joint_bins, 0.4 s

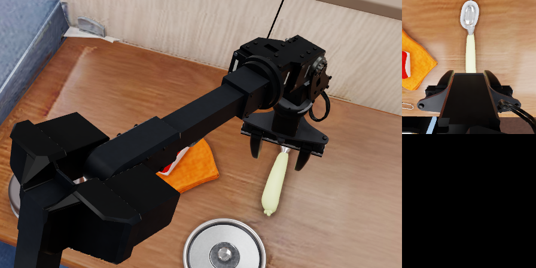R joints -20 28 -10 1 72 -23, 367 -133 87, -2 0 -100, 2 -100 0, 47. Camera 10 -167 614, 54 21 -81, 36 -93 0

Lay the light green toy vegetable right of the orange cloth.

128 130 125 128 131 128 215
